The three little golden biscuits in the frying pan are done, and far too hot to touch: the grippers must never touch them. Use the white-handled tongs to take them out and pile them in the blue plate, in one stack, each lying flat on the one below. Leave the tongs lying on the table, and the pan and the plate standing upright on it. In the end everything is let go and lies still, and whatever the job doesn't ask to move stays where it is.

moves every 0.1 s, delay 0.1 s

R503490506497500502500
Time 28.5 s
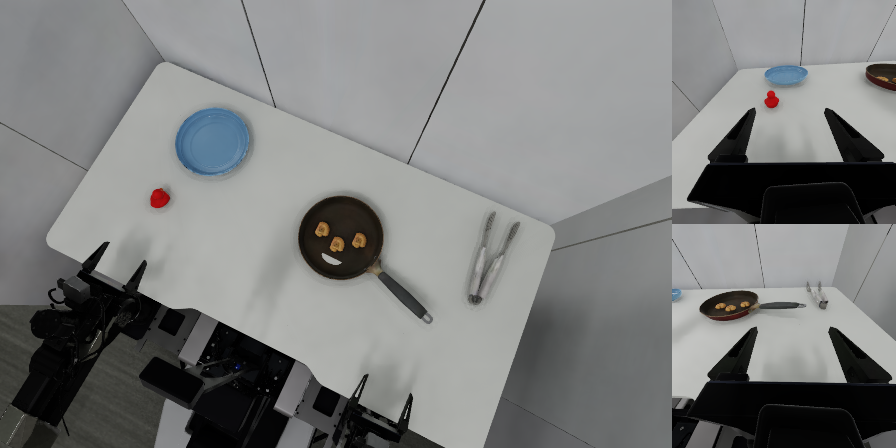C577 R533711216540504592592502460097 L384712284542506590590505457097

R506478512494500503500
R511470525490500504500
R515468533488500505500
R520476540487501505469
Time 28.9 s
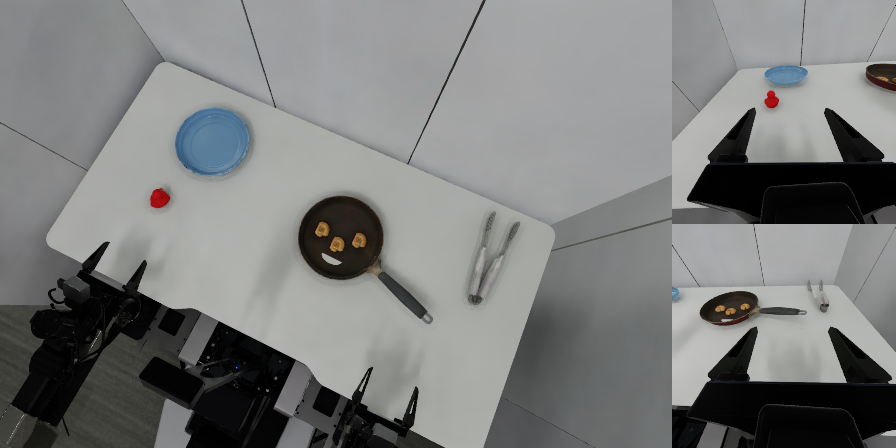C577 R536702224539517591592502460097 L384712284542506590590505457097

R523481543488501504469
R527490544488501503481
R531495544489501502500
R535502540490501502500
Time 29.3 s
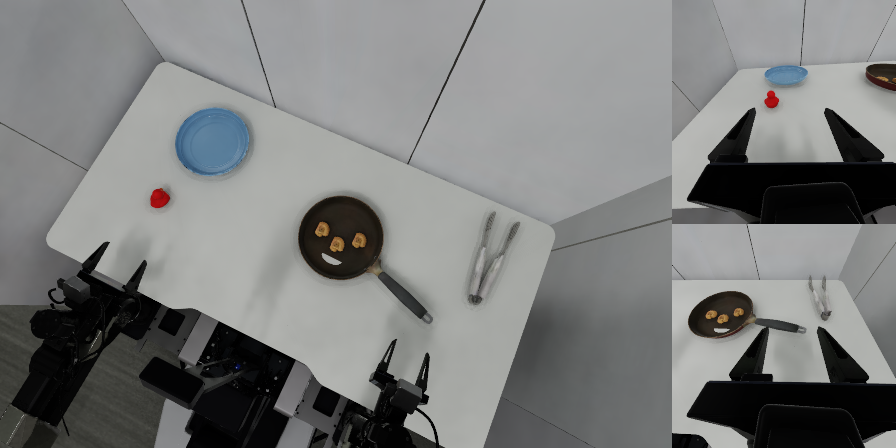C577 R545697240538532587592499460067 L384712284542506590590505457097

R538506537491501502500
R542511532492501502500
R543515530493501502500
R545519525493502503500
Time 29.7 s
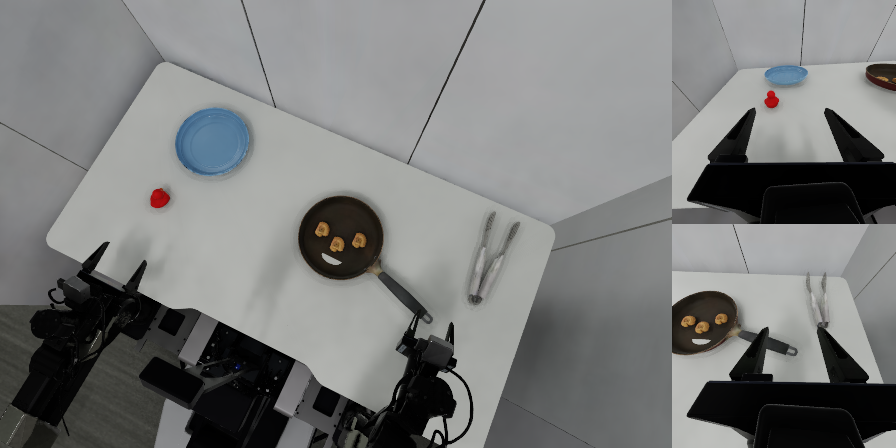C577 R560701253537542583592497461067 L384712284542506590590505457097

R545521523494501503500
R545524518495501503500
R545527516495501503500
R544530512496501503500
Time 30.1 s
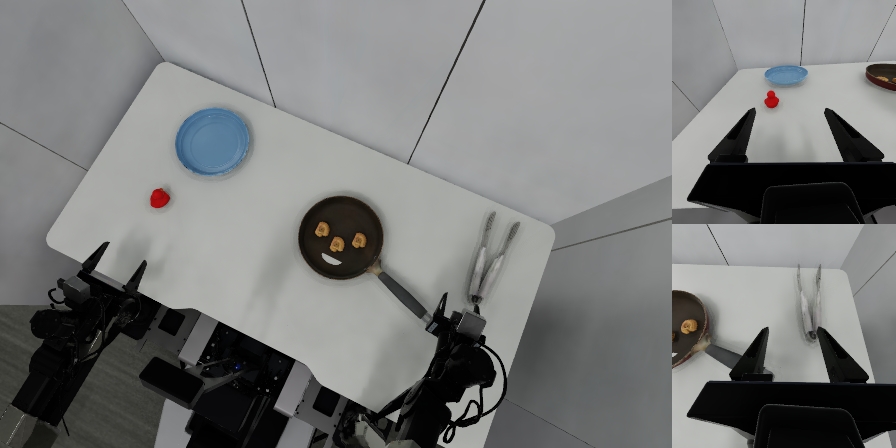C577 R576710261535550579592498461067 L384712284542506590590505457097

R542531511497501503500
R534527506497501503500
R526521505498501502500
R514509502
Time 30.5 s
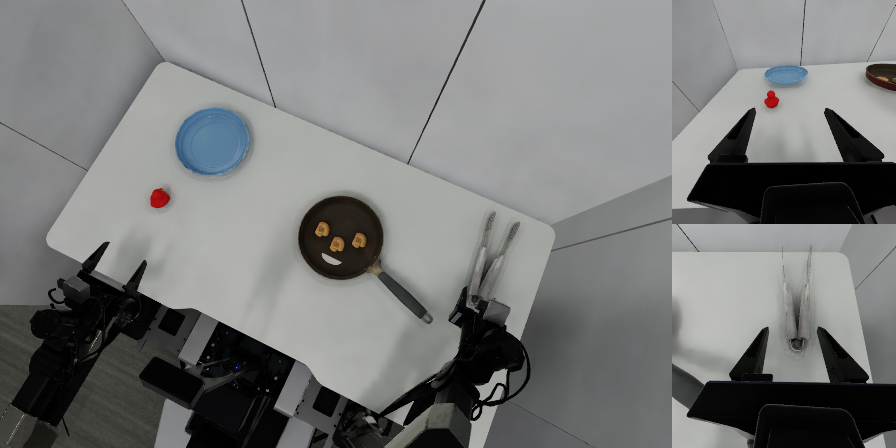C577 R588721264533555577592501461067 L384712284542506590590505457097

R506502502
R501498501
R501497501
R501497501
R501497501
R501497501
hold
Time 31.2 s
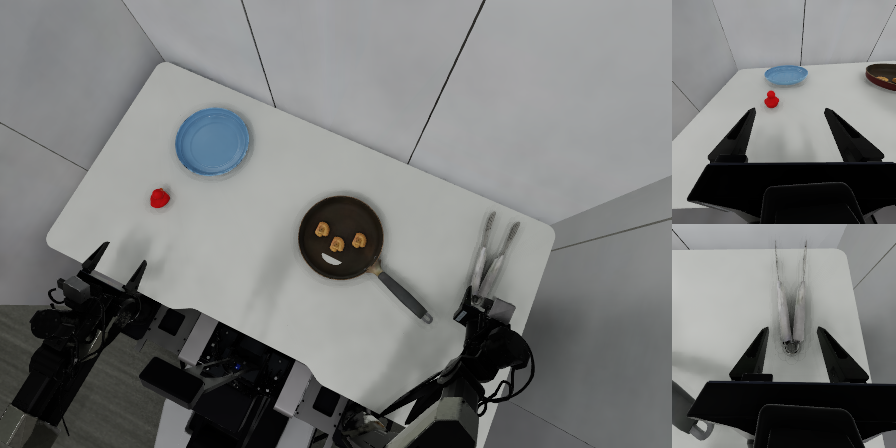C577 R590721264533554577592501460067 L384712284542506590590505457097

hold
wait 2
R504510509
R508519520
R510530527499499502500
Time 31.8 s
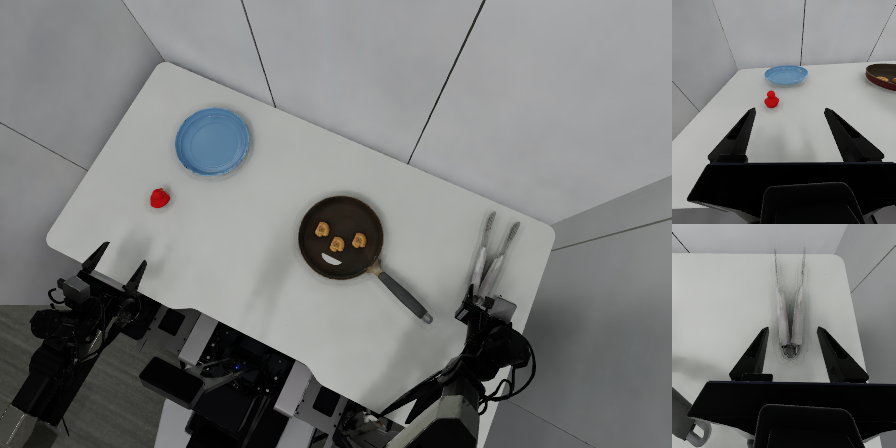C577 R592723268534553578592499460067 L384712284542506590590505457097

R511533529498498502500
R510527525
R508522522
R504513513500500501473
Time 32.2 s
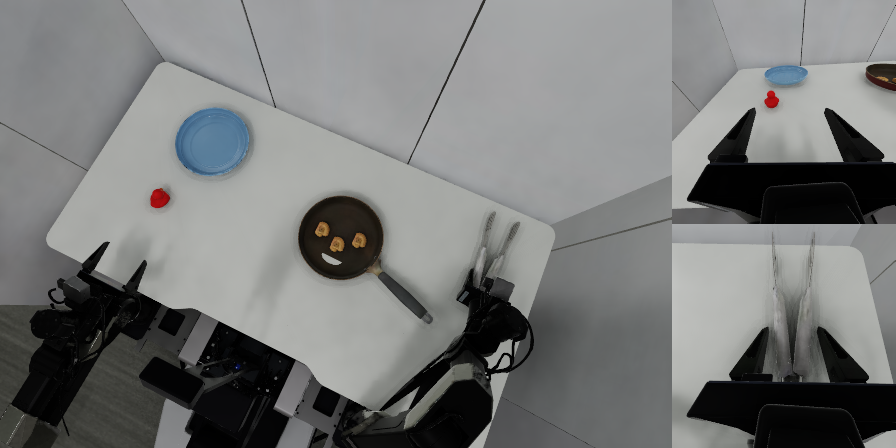C577 R595733277532554578592500462067 L384712284542506590590505457097

R501506505500500501473
R500502500500501501484
R500501500500501500495
hold
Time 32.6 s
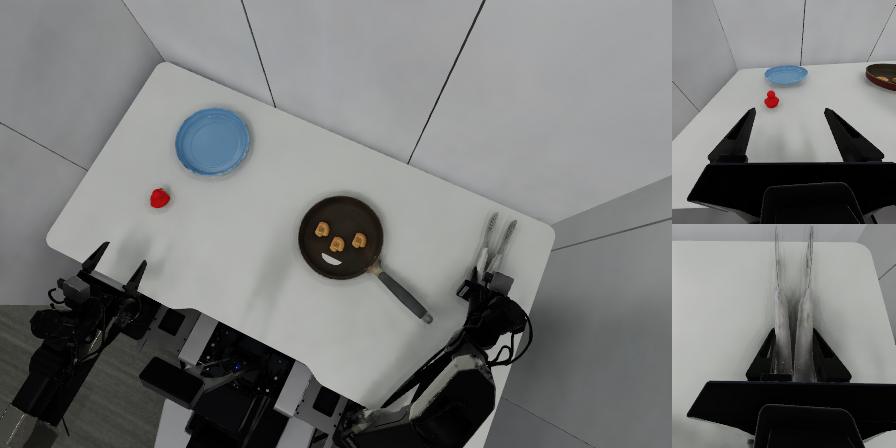C577 R596734278532555577592500462043 L384712284542506590590505457097

hold
hold
R500500500500500501506
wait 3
R495486501
R490472502
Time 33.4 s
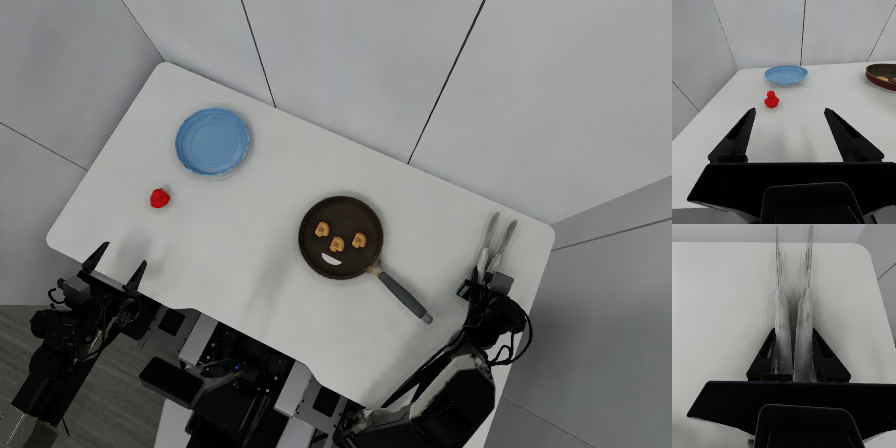C577 R595734278532556577592501461043 L384712284542506590590505457097

R474455508
R461445513502498497500
R441458518502496497500
R431475520502496498500
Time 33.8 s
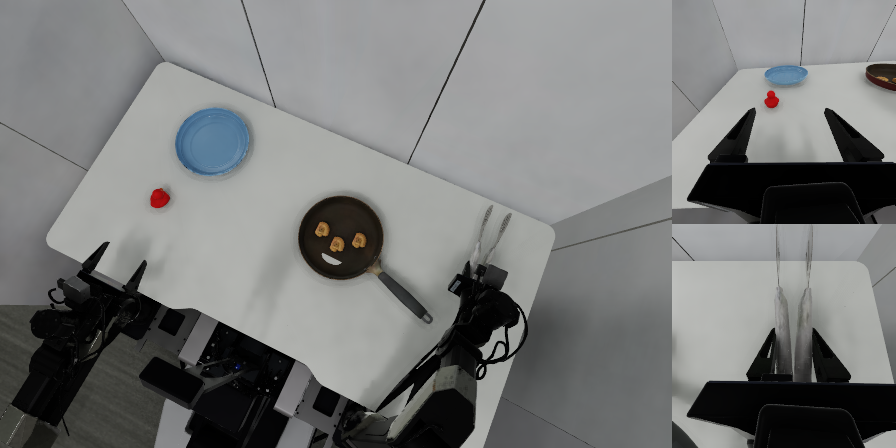C577 R583718282533555577592500461043 L384712284542506590590505457097

R423493520500494500500
R422499519500494500500
R423499519501495500500
R422499520501494500500
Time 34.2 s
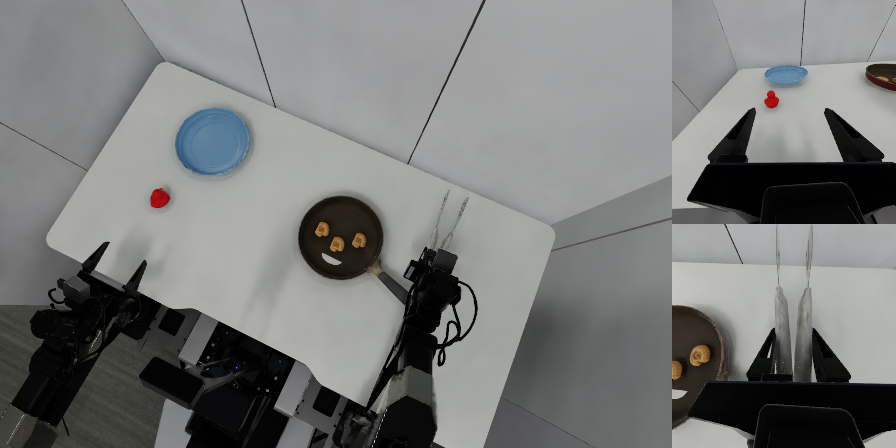C577 R554717289530555578593500464043 L384712284542506590590505457097

R422499520500494499500
R422499520500494499500
R421500520500494500500
R422502520500494500500
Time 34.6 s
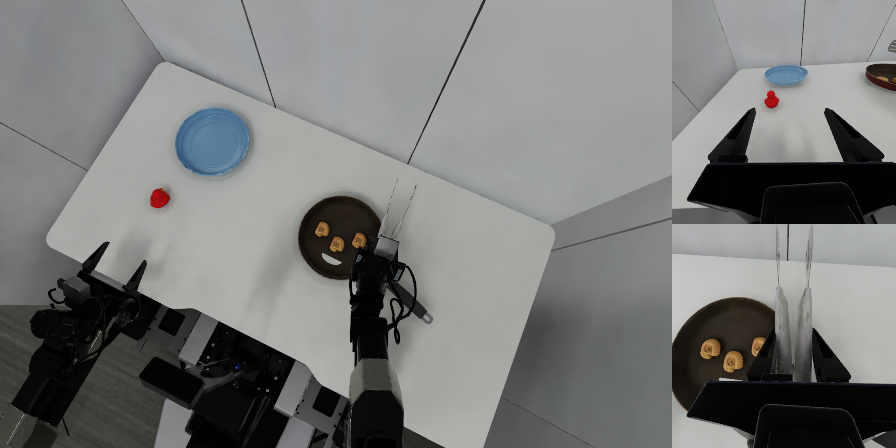C577 R526717296527554579595500468043 L384712284542506590590505457097

R422502520500494500500
R422502520499495500500
R422501520499495500500
R422500521500495499500
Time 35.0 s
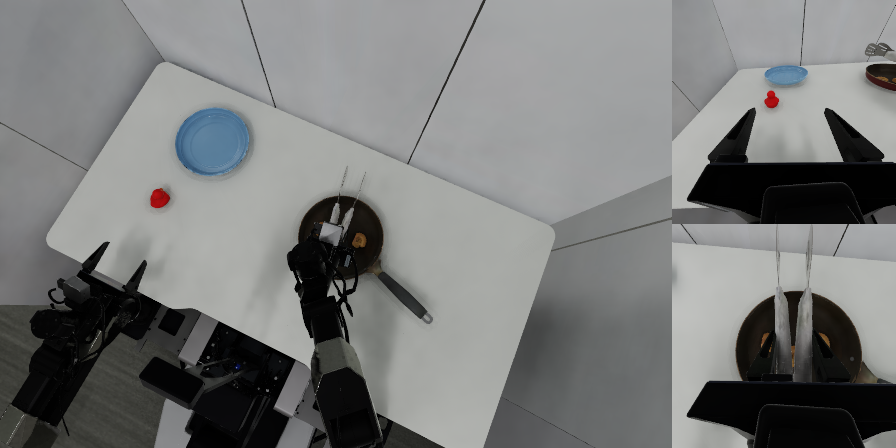C577 R498717303523555580596500473043 L384712284542506590590505457097

R423501520500495499500
R422502520500495500500
R430513518500496500500
R437524516500497500500
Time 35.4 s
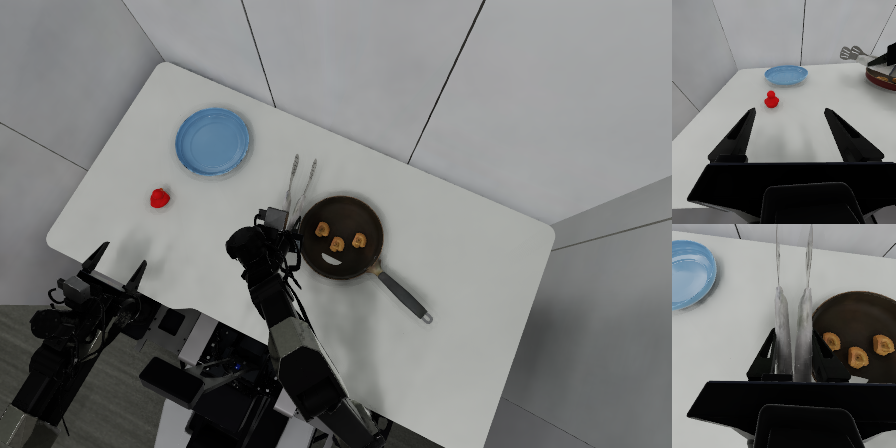C577 R469718310519555582597500477043 L384712284542506590590505457097

R460531510
R476531506
R492516503
R497503502
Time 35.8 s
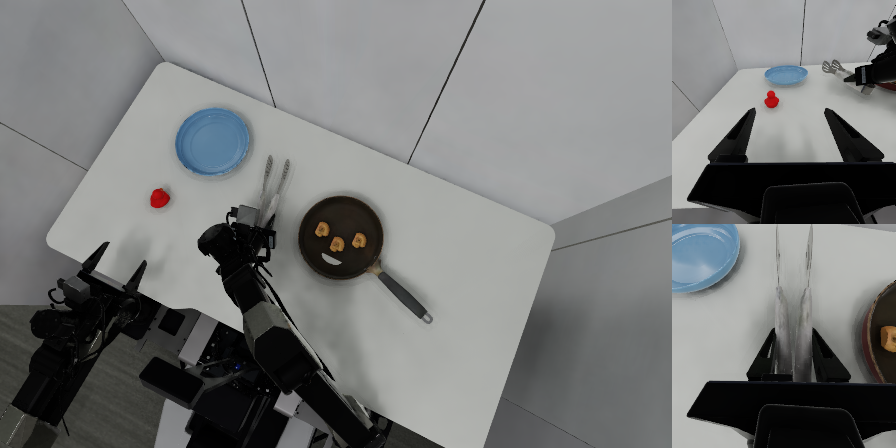C577 R458730313519557580598498479043 L384712284542506590590505457097

R499496501
R500496501
R499496501
R500496501
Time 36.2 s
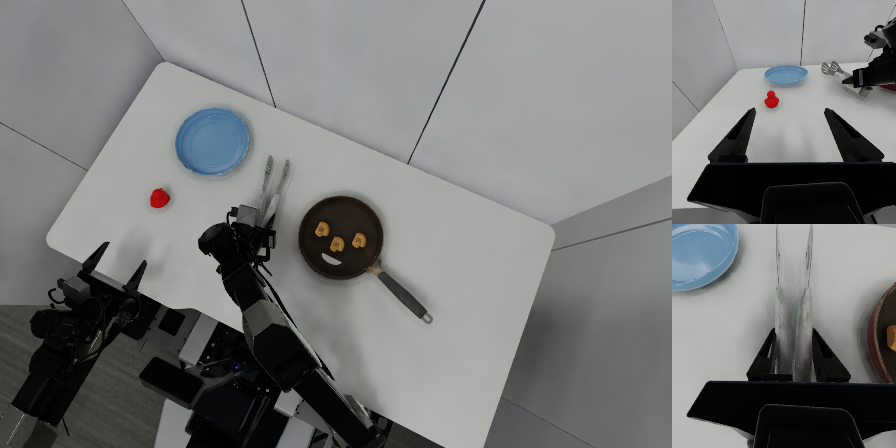C577 R458730313519556581598498479043 L384712284542506590590505457097

R500497500
R500498500
hold
hold
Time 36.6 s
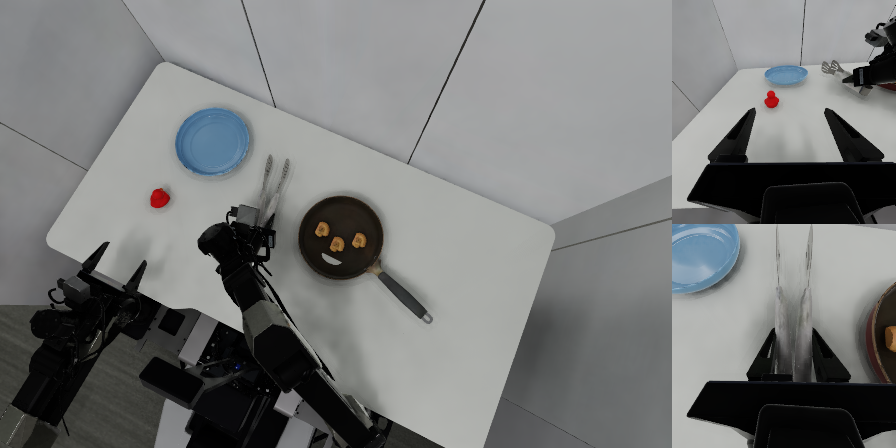C577 R458729313518556581598499479042 L384712284542506590590505457097

hold
R500506499499499500500
R500513497
R501517497
R500517498498499499500
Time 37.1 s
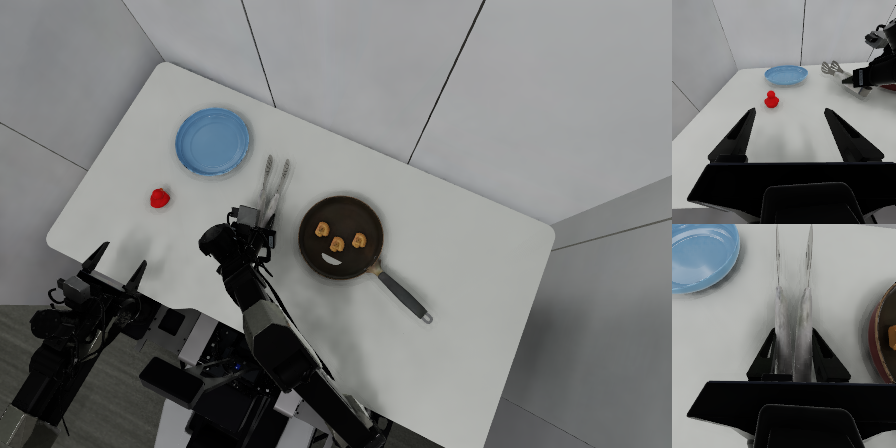C577 R458731313518555581598500479042 L384712284542506590590505457097

R499512499498499499524
R500508499498499499524
R500505499499500499514
R500505499
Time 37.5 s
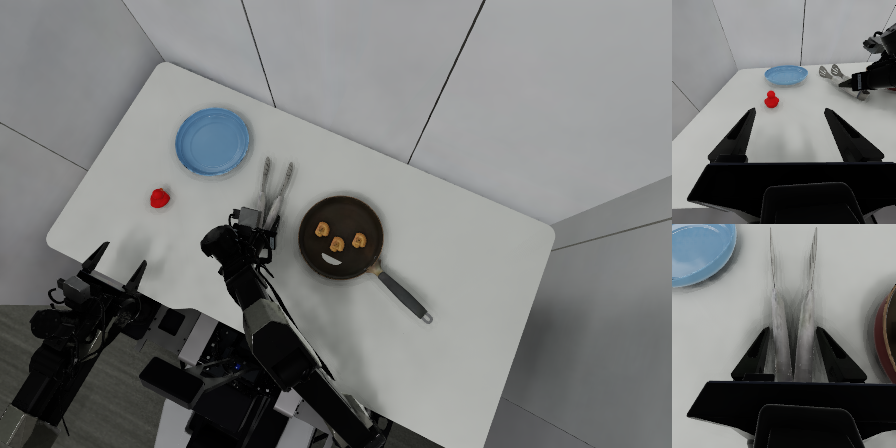C577 R458733313518556581598499479066 L384712284542506590590505457097

R500505499
R500505499
R500505499
R500504499
R500503499
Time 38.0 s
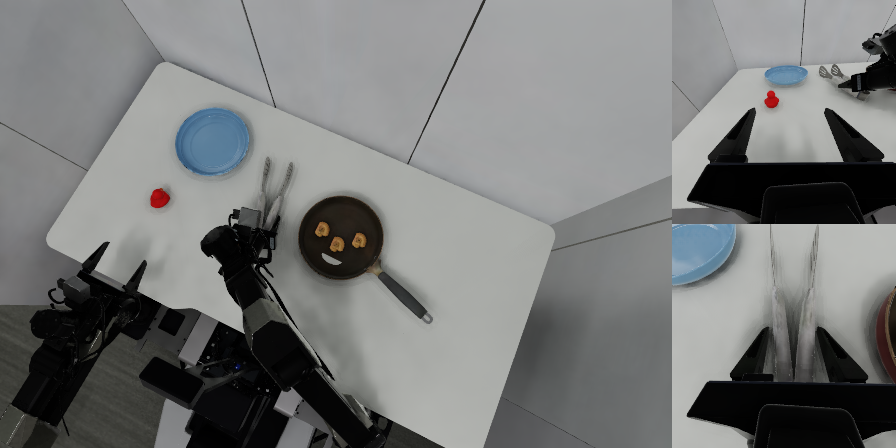C577 R458734313518556581598499479066 L384712284542506590590505457097

hold
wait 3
R500485498 L502494504495500502500
R499471496 L503488507491500504500
R507450488 L507484516485500507500
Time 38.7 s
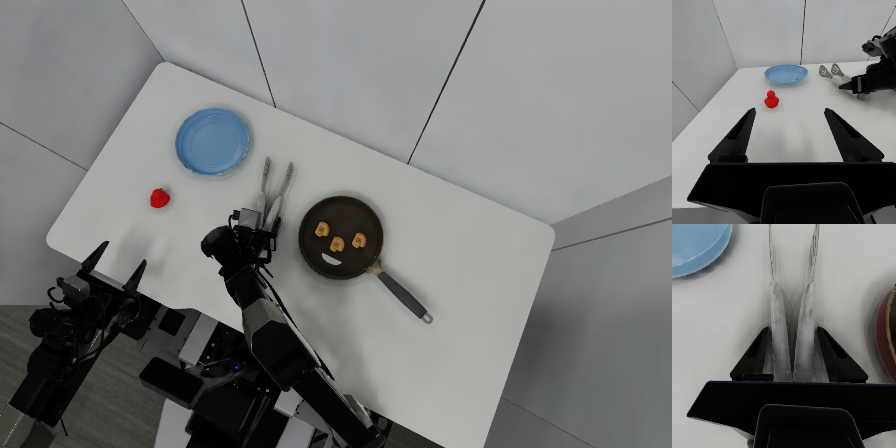C577 R459733311519558579598496479066 L384709285542511590590505457097

R516436482503500502500 L511484523482500509500
R538450472502500502500 L515487530479500508469
R555472465 L517492535478499507469
R568488460 L523499537477497505482
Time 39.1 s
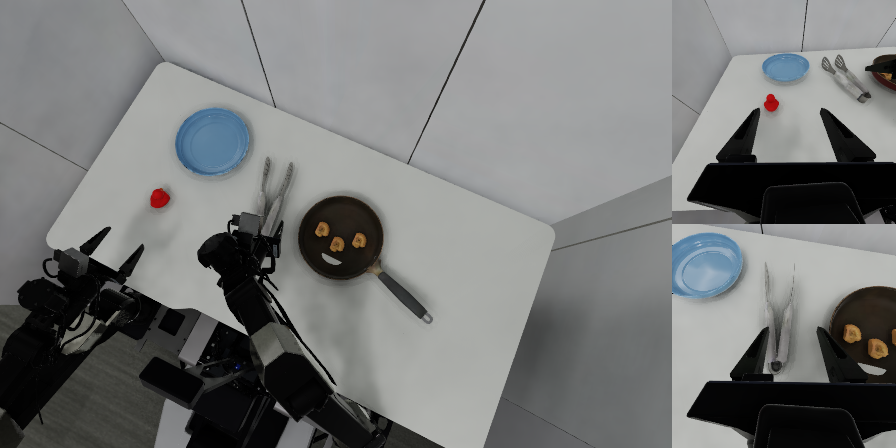C577 R470715302517556581598499481066 L389702295539534585590503457069

R568490459 L529503538477496504500
R567487459 L542509532480498504500
R567486460 L545512531482495504500
R567486460 L553517520486497505500
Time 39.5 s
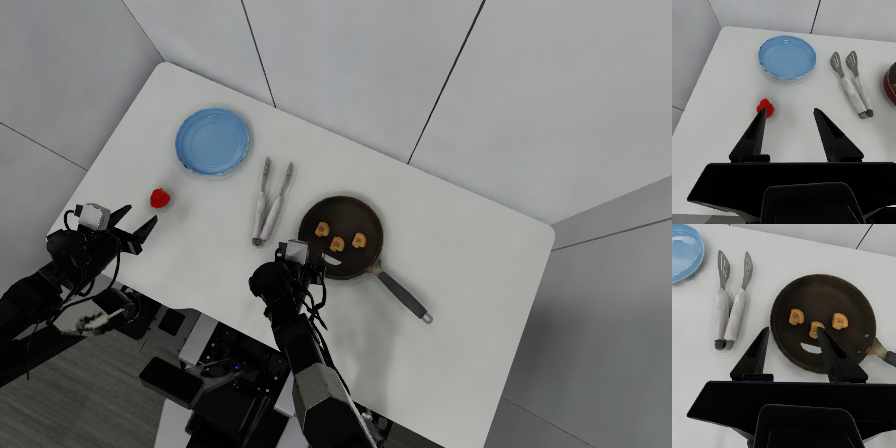C577 R494712286517558580598497481066 L401703308532556577594494466067

R566487460 L554517515489496505500
R567486460502502501500 L557519505493497505500
R567487460502503501500 L557518501496497505500
R568486459502503500500 L557520492499498505500
